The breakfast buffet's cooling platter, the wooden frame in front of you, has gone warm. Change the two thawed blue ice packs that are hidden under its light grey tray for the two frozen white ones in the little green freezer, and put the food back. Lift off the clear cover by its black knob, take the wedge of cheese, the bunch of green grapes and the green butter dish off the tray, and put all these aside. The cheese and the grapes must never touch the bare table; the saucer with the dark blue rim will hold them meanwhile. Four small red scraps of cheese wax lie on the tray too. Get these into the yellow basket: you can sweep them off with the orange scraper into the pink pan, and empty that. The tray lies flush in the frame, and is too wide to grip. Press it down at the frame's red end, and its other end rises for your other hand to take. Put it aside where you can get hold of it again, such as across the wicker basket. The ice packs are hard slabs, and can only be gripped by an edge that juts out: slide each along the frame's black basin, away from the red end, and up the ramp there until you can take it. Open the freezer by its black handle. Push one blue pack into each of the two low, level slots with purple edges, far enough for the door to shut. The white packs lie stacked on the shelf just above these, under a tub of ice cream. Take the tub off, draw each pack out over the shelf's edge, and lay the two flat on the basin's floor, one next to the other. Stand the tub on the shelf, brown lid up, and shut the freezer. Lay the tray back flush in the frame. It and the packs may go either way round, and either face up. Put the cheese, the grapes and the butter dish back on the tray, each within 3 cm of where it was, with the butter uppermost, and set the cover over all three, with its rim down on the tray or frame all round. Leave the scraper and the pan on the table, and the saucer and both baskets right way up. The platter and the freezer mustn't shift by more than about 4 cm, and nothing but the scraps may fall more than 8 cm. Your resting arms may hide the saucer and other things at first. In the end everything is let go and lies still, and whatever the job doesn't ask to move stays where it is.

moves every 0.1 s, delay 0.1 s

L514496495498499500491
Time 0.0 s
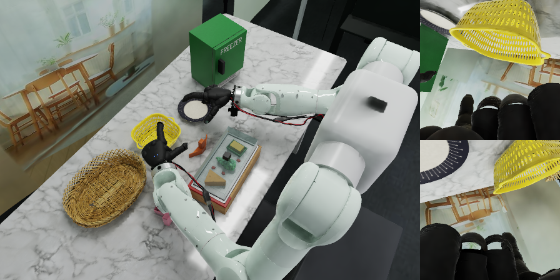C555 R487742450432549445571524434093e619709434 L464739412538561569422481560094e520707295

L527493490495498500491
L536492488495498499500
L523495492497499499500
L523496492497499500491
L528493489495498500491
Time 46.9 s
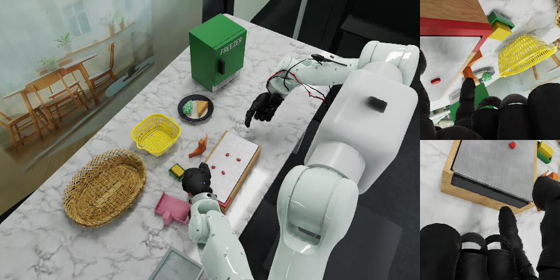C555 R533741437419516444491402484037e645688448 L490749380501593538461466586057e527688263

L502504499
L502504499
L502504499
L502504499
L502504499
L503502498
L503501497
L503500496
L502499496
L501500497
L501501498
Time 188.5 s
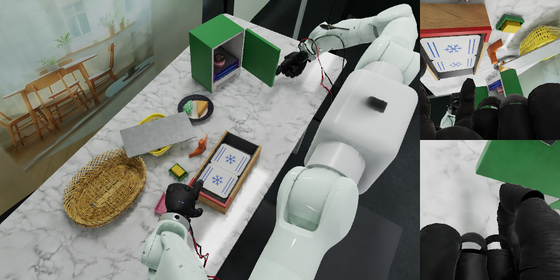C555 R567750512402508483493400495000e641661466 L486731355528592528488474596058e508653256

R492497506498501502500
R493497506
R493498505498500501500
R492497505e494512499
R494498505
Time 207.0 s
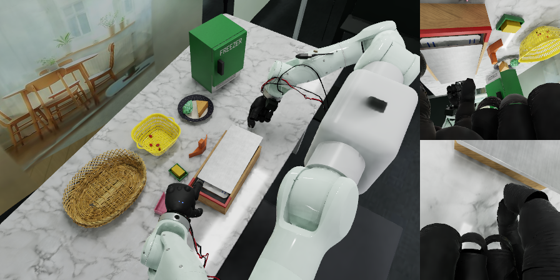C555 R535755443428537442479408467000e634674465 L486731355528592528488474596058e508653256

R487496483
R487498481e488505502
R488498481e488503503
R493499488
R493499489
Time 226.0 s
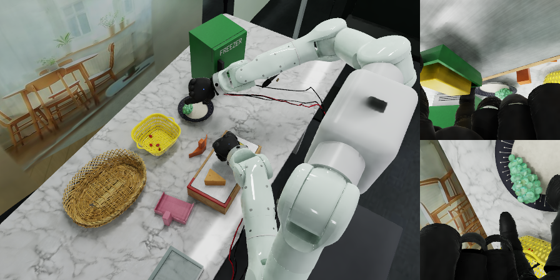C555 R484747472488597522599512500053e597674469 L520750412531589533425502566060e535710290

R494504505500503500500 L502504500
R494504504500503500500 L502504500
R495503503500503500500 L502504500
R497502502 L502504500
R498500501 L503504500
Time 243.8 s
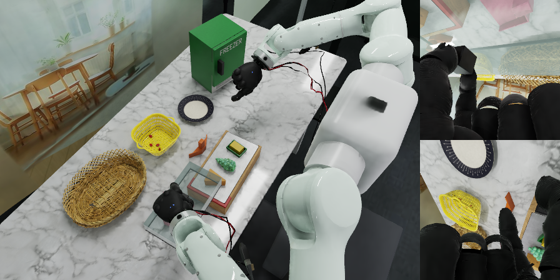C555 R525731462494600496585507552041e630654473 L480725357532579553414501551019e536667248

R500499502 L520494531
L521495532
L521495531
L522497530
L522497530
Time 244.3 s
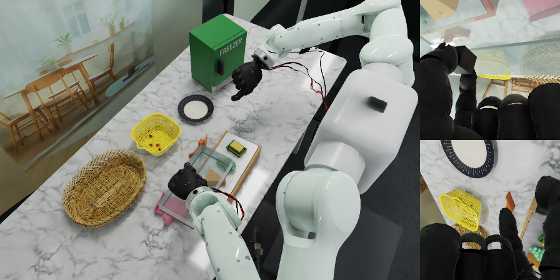C555 R525730462494600495585507552041e630654473 L489723372532579553414501551019e527671252

L520497527
L521498527502500500490
L523500528
L520499522
L519499521
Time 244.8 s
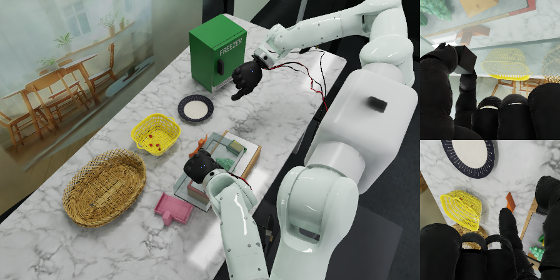C555 R525730462494600496585507552041e631654473 L499724385531579553414500551019e526684260

L519502521
L520502521
L511501512
L509501510
L509502510
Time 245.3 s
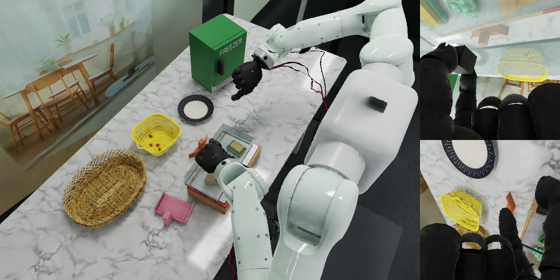C555 R525730462494600496585507552041e631654473 L507724393532578554414500551019e527693266

L510502510
L508502508
L506501506
L505501506
L505501506
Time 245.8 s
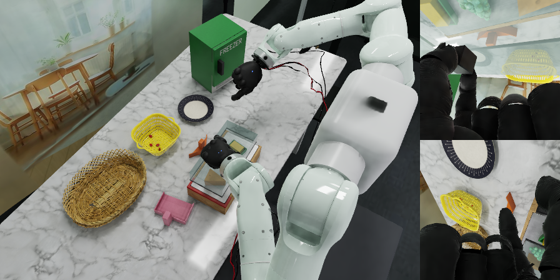C555 R525730462494600496585507552041e631654473 L511725397532578554414500551019e528697270

L505502505
L505501505
L503501503
hold
hold
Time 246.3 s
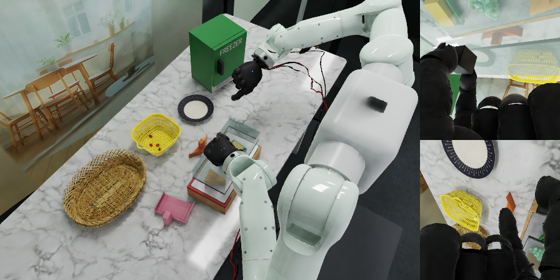C555 R525730462494600496585507552041e631654473 L513725399532578554414500551019e529699273

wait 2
L499510500500499500490
L499518500
L501517499
L502514499
L501513499
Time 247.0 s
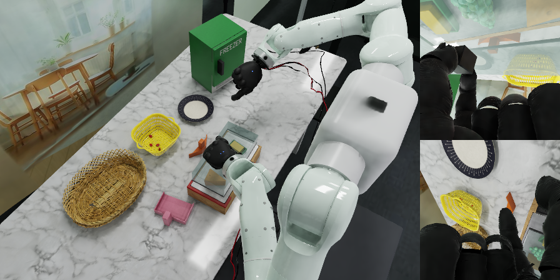C555 R525730462494600496585507552041e631654473 L512730399531578554413499550019e530699273

L501513499
L501511499
L502508499
L502508499499499499490
L502508500
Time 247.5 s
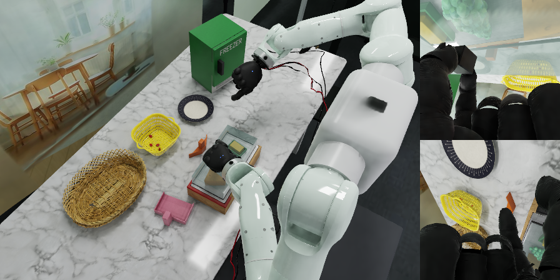C555 R525730462494600496585507552041e631654473 L512735399531578554413500550019e532700273

L501506500
L501505499
L501505499
L502504499
L502502500
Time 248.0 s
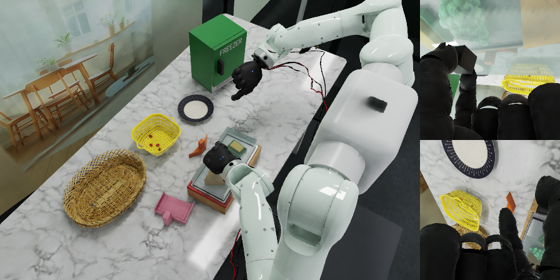C555 R525730462494600496585507552041e631654473 L512737399531578554413500549019e533700273

L501502500
L501501499
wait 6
L501501500500500500524
L501501500500500500524
L500501500500500500515
hold
hold
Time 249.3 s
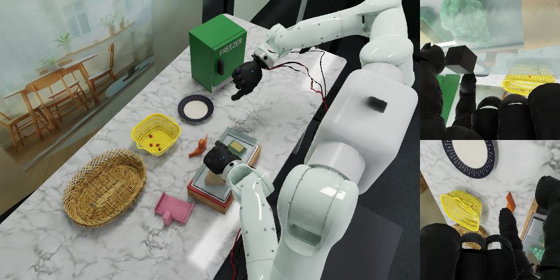C555 R525730462494600496585507552041e631654473 L512737399531578554413500549035e532700273

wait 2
L497479498
L494457495
L482462489501502501500
L473481482501503501500
L468493477500502502500
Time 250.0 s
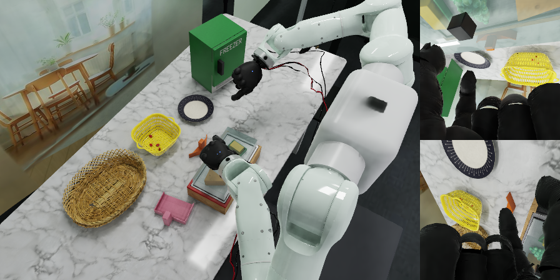C555 R525730462494600496585507552041e631654473 L508726396533578553414501551035e529696270

L469496477499502502505
L468498477499502501505
L467499476499502501500
L479500484
L480500485499501501500
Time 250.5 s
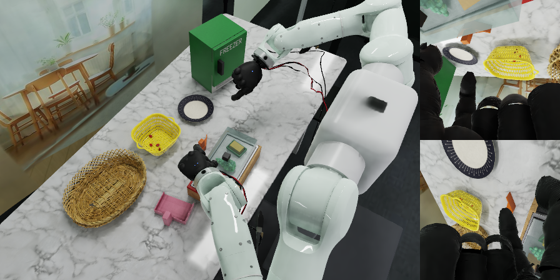C555 R525730462494600496585507552041e631654473 L494724385535578552417500555039e524684260

L476499481500503500500
L467500476
L479501484
L480501485499501501500e493484494
L476499481500503500500
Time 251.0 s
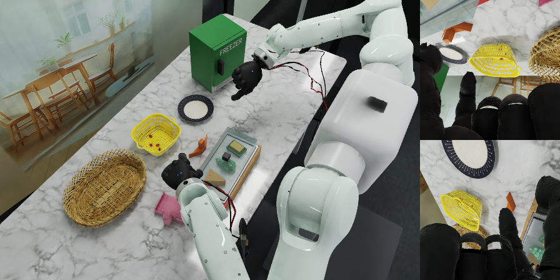C555 R525730462494600496585507552041e631654473 L483724377536578551418500558039e522676256

L470500477499502501500
L480501485
L484501488499501500506
L486499489499502500506
L484499489
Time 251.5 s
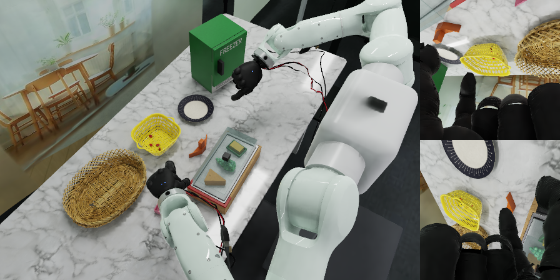C555 R525730462494600496585507552041e631654473 L474723370538578549421500561042e519670254

L488500491
L490500492
L492500494
L493500495500501500500
L494500495
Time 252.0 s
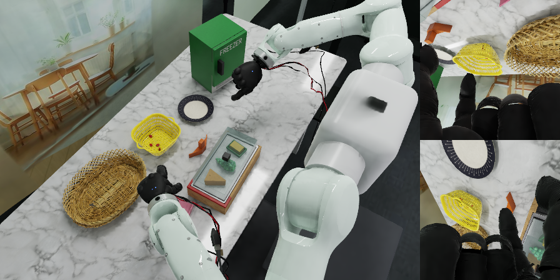C555 R525730462494600496585507552041e631654473 L468723366538579548421501562044e518668254

L492499495
L493499496
L496500497
L498500499
hold
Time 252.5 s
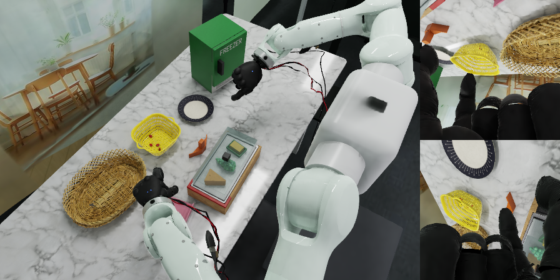C555 R525730462494600496585507552041e631654473 L466723364539579548422500562044e518667254

hold
hold
hold
hold
hold
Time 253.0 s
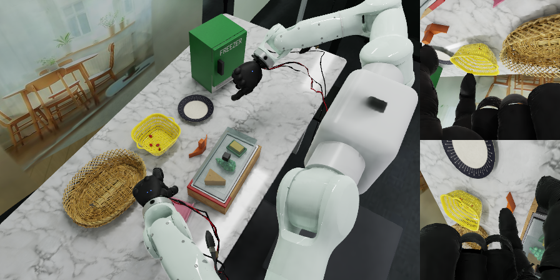C555 R525730462494600496585507552041e631654473 L466723364539579548422501562044e518667254

hold
hold
hold
hold
hold
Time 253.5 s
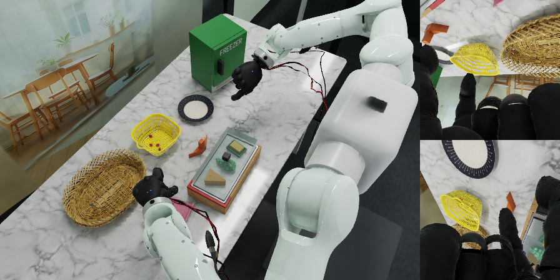C555 R525730462494600496585507552041e631654473 L466723364539579548422501562044e518667254

hold
hold
hold
hold
hold
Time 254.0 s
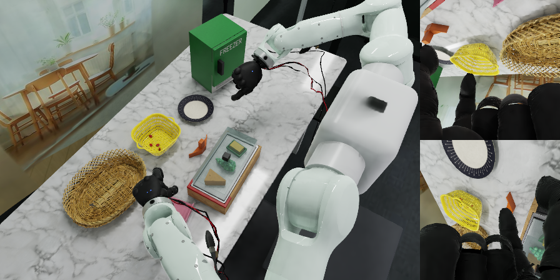C555 R525730462494600496585507552041e631654473 L466723364539579548422501562044e518667254

done
